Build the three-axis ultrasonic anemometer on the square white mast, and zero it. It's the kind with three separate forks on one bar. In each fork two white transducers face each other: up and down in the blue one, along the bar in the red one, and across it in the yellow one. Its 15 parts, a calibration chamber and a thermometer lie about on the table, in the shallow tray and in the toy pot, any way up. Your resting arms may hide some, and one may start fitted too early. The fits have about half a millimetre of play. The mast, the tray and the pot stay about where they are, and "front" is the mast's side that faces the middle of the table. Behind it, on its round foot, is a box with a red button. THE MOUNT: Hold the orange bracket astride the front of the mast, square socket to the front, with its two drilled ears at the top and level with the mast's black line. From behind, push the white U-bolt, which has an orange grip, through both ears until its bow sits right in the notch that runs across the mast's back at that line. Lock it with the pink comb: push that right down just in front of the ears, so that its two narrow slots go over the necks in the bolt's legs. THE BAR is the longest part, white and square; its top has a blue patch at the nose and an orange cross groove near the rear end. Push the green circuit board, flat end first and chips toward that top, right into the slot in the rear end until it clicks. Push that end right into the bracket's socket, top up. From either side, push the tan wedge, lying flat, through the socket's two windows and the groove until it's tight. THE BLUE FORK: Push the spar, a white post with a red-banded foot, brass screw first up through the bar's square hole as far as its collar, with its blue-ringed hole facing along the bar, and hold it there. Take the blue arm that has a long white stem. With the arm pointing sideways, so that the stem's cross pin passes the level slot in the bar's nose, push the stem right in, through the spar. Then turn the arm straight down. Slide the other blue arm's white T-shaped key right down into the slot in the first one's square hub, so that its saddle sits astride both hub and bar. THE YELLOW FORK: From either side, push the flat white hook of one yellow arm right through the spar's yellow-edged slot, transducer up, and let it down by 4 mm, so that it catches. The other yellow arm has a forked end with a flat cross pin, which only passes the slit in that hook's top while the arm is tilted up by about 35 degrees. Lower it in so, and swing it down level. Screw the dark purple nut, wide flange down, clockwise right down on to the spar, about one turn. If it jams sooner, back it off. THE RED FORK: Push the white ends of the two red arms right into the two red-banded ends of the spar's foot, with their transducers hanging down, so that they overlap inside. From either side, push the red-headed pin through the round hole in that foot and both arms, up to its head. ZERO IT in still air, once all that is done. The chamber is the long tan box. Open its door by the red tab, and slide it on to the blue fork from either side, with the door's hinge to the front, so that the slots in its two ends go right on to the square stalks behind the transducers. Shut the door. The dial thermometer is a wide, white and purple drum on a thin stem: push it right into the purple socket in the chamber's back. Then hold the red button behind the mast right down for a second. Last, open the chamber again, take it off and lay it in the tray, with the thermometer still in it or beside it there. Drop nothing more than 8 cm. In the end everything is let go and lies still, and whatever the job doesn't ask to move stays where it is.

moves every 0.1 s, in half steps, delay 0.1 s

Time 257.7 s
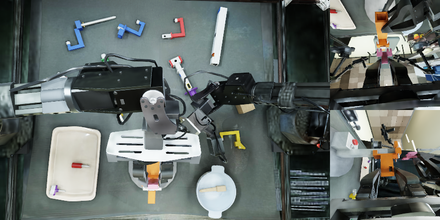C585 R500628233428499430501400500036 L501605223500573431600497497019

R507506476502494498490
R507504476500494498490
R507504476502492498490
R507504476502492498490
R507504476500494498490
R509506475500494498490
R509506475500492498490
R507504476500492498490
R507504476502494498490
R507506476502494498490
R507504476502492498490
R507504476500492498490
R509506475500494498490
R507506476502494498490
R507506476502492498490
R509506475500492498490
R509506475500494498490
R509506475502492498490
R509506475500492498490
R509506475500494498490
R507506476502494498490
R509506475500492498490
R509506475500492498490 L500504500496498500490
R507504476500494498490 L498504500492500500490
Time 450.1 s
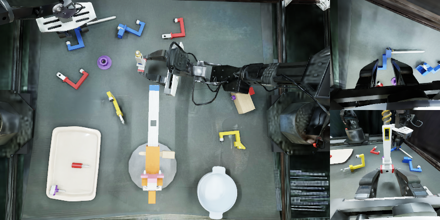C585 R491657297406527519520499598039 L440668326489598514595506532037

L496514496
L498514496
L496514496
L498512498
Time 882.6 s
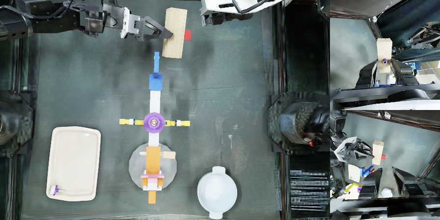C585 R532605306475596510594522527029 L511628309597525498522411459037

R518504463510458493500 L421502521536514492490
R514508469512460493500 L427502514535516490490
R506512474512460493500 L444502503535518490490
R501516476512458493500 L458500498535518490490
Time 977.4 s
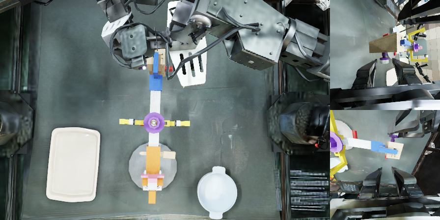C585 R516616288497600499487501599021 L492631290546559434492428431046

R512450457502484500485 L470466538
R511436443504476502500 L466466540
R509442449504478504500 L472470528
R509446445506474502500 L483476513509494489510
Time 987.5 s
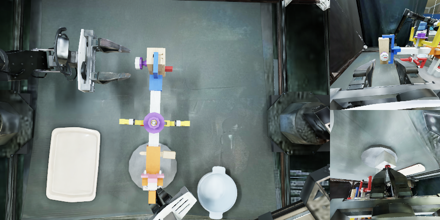C585 R500655209469588537423500436000 L487631291600493496496498400055

R508512496
R506512496
R506512496
R508514496
R506512496
R506512496
R506512496
R506512496
R508514496
R506512496
R506512496
R506516496
R508520496
R506518496
R506518496
R508516494
R508516496
R508516496
R508518496
R506516496
R506516496
R508516494
R506516496
R508516496
R508518496
R508518496
R506516496
R506518496
R508518496
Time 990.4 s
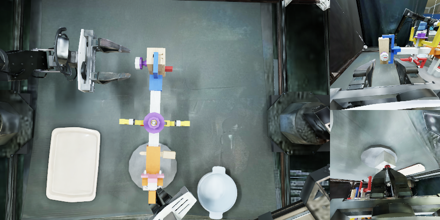C585 R500655208469588537423500436000 L487631291600493496496498400055

R506516496
R506516496
R506518496
R506516496
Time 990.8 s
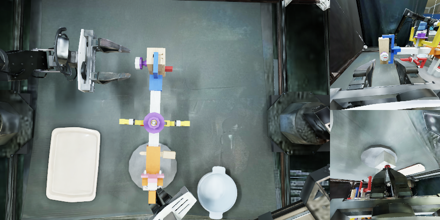C585 R500655208469588537423500436000 L487631291600493496496498400055

R506518496
R508516496
R506516496
R508518496
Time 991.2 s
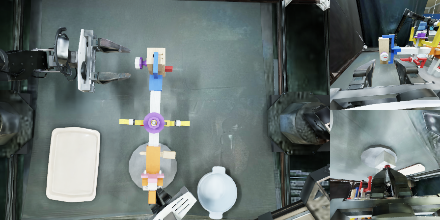C585 R500655208469588537423500436000 L487631291600493496496498400055

R506516496
R508516496
R502496496500500498500
R498478498502500500500
R502454492502498502500
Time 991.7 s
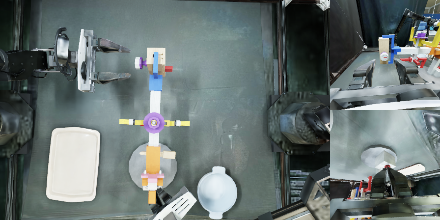C585 R500655209469588537423500436000 L487631291600493496496498400055

R503436488
R517424481498496504528
R529420474496494504528
R551434485494496502520
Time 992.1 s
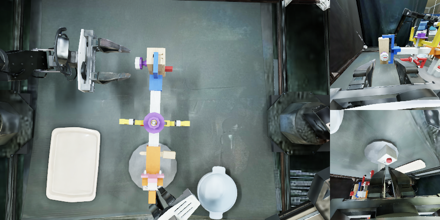C585 R502647209470587539422501437015 L487631291600493496496498400055

R568450502494498500500
R573462510494500500500
R567466522490510503500
R566468532488518503500
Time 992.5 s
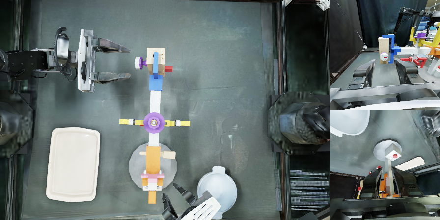C585 R512639211470588537422499438027 L487631291600493496496498400055

R560470537486520503500
R557470545484528503500
R553472555482536503500
R532482540488526503500
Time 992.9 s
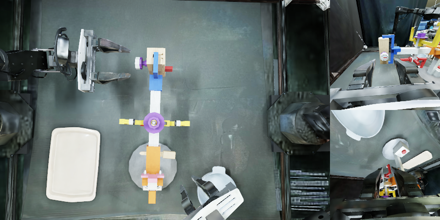C585 R522633218472590533414492449027 L487631291600493496496498400055

R528484538488526503500
R532484538486532503500
R533480546484540503500
R531480548482542503500
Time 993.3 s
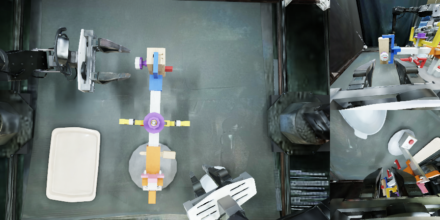C585 R528630226476592531407487467027 L487631291600493496496498400055

R529484544484542503500
R526484541484544501500
R522486537484544501500
R518486535484542501500
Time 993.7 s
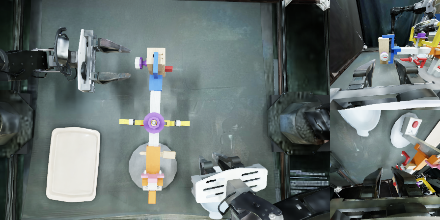C585 R533626234481594527402482494027 L487631291600493496496498400055

R514488535484542503500
R514490533484542503500
R510488531484542503500
R508490530486544501500
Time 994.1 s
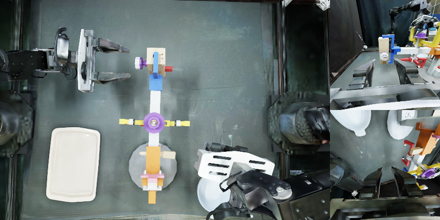C585 R535623241485596523404480521027 L487631291600493496496498400055

R504490530486544501500
R498486528484542503500
R492484529484542505500
R490484529484542505500
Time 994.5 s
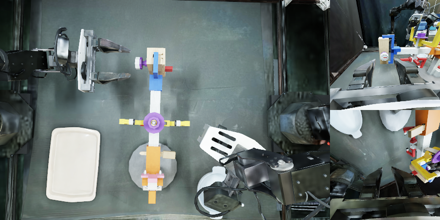C585 R537621248490598518414482547027 L487631291600493496496498400055

R488484529484544505500 L506500500
R484486529484544505500 L512500499
R480486531486544505500 L520500499
R476488531486544505500 L530496496
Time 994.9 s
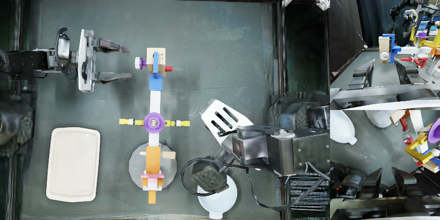C585 R537619254491599513430485570027 L488632291600494497496497400055

R472490536486544503500 L536494498
R470492540484544503500 L540494498
R466494542484542505500 L538492500
R463494546486544505500 L536492500
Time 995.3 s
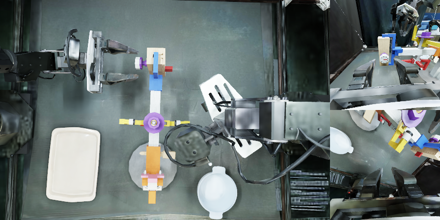C585 R533617261491599507451489587027 L493632291600494496496497400055

R457496551486544505500 L532492502
R453498555486542505500 L528492500
R449500561488540505500 L526492500
R446502565488538505500 L522492499
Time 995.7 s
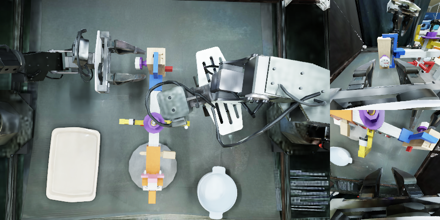C585 R528616270491600503476495597027 L497632291600495496496497400055

R455504551490528505500 L518490501
R459504544494522504500 L516490501
R460504536494518504500 L514490501
R462504534496514504500 L512492499
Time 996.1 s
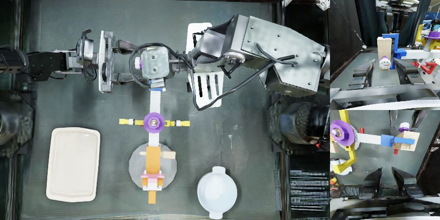C585 R521617280489599500493499600027 L499632291600495496496497400055

R468504530496512502500 L510492499
R475502521496508502500 L510492497
R477500515498506502500 L510492497
R479500513498506504500 L508492500
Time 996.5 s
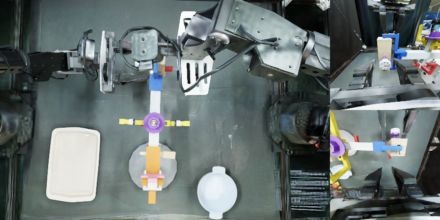C585 R518618285489599500500500600027 L500632291600495496496497400055

R479502513 L508490500
R481502513 L508490500
R479500513498504502500 L506490500
R479500513 L506490500
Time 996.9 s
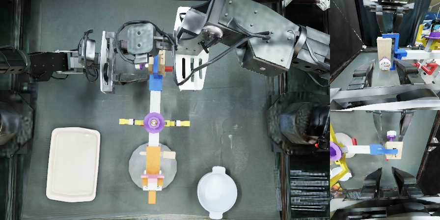C585 R516619287489599500502501600027 L500632291600495496496497400055

R482500509 L506490500
R488500505 L506490500
R490496501 L506490500
R490498499 L506490500
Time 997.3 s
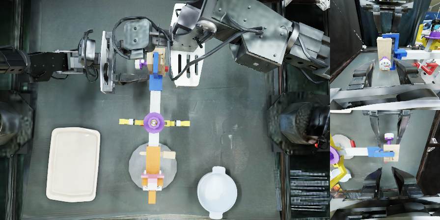C585 R515619289489599500503501600027 L500632291600495496496497400055

R490498499 L506490500
R490496499 L506492500
R492496498 L504494500
R490496499 L502496500
R490496499 L502496500
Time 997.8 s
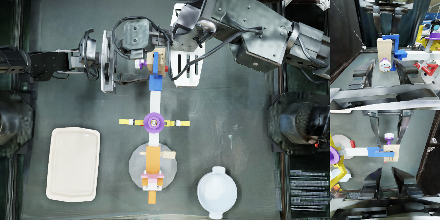C585 R515619289489599500503501600027 L501631291600494496496498400055

R492498498
R492498500
R492498500
R492498498
R492496500
R492498498
R492498500
R492498498
R492498498
R492498498
R490496499
R490496499
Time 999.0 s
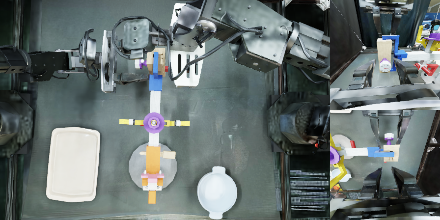C585 R515619289489599500503501600027 L501631291600494496496498400055

R492498500
R494498500
R494500500
R494498500
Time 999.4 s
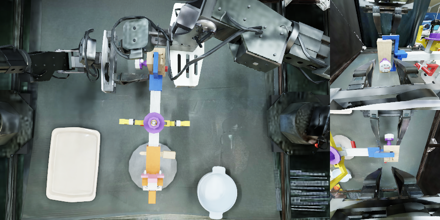C585 R514619289489599499503501600027 L501631291600494496496498400055

R492510498 L500498500
R492520498 L500496500
R492530494 L500496500500500500460
R494536492498502500500 L502496498500500500460
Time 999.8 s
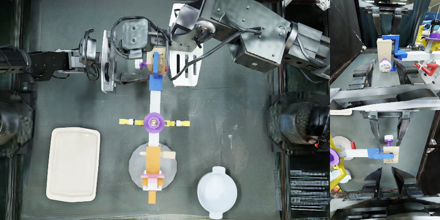C585 R513620289487599500503501600027 L501631291600494496496497400049

R492536492 L502496500500500500460
R493534490 L500496500500500500464
R493526490 L500496500500500500464
R495524490 L500496498502500500464
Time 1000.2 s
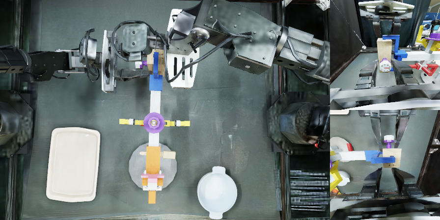C585 R513625289487599500504501600027 L501631291600494496496497400037

R495522490 L500494500
R495518490 L500496500
R493520490
R493520488 L500496498
